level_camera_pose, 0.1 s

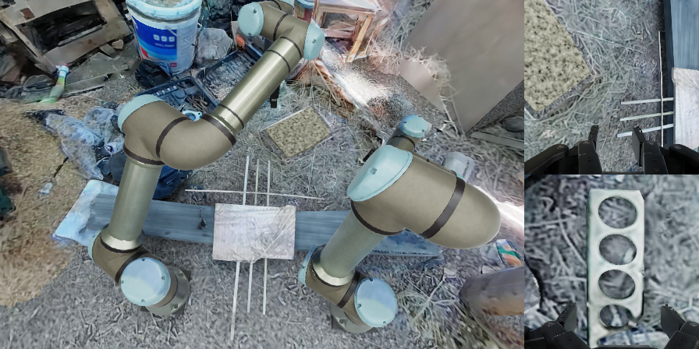R 457 1003 535, 0 100 0, -78 0 63, 87. L 48 767 689, -3 90 -43, -3 -43 -90, 37. Camera 1045, 1 88 47, 100 -1 0
R614751384500600500422500563087 L512692422497590457497457410037

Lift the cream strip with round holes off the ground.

R614755383500600500422500563088
